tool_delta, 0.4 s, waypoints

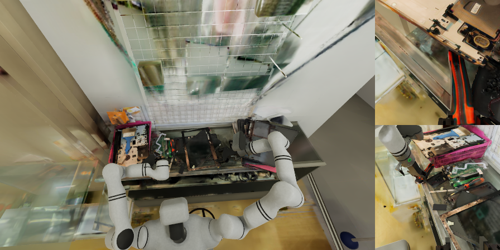R 153 789 402, -66 73 16, 25 0 97, 48. L -229 990 374, -28 93 25, 66 0 75, 37. Camera 1022, -2 78 63, 100 3 0

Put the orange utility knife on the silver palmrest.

R500500500500500500499 L477545450497498506463
